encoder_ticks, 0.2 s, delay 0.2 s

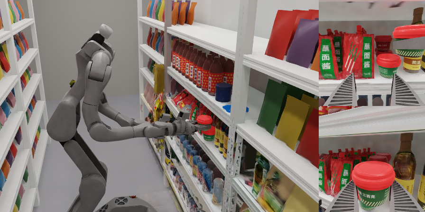R joints -66 -7 -14 -106 0 -7 15, 587 8 127, 85 50 -16, 51 -86 -1, 83. L joints 73 6 28 -92 2 -14 35, 524 105 52, 98 10 -15, 10 -99 -1, 93. Base. Camera 153 -1653 864, 9 93 -34, 100 -10 0
1291,1969,1884,843,2052,1968,2217,83,2883,2111,2372,1004,2069,1886,2449,93,0,0,2048

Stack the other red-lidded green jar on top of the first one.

1315,1995,1859,871,2036,1965,2194,60,2915,2146,2353,938,2051,1909,2423,94,0,0,2048
